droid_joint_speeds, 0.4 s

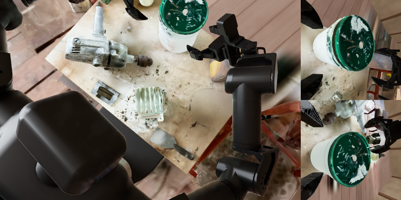R joints -52 -30 48 -89 -19 43 56, 541 -12 211, 12 73 -68, 98 -19 -3, 105. L joints -54 55 -58 -85 33 21 -56, 537 194 198, 19 -71 -68, -97 -25 -1, 105. Camera 160 -88 1017, 10 8 -99, 62 -78 0

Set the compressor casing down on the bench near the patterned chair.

[0.06, -0.17, -0.01, -0.09, -0.06, -0.24, 0.22, 0.00, 0.33, 0.38, 0.09, -0.57, 0.28, 0.01, 0.43, 0.00]
